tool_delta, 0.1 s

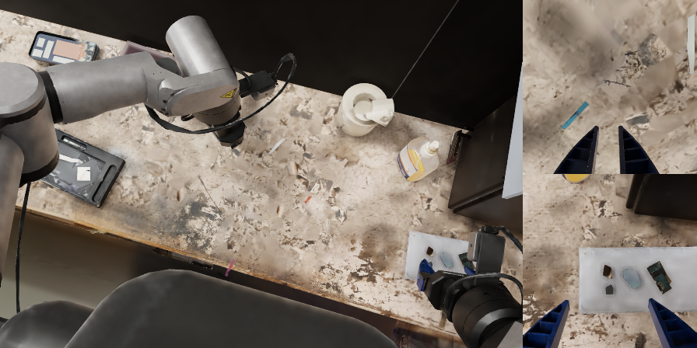R 318 803 34, 8 89 44, 98 0 -18, 69. L -70 870 305, 6 100 -3, 60 -6 -80, 17. Camera 905, 0 97 25, 100 0 0

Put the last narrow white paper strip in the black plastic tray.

R500500500500500500501 L543541500503498489499
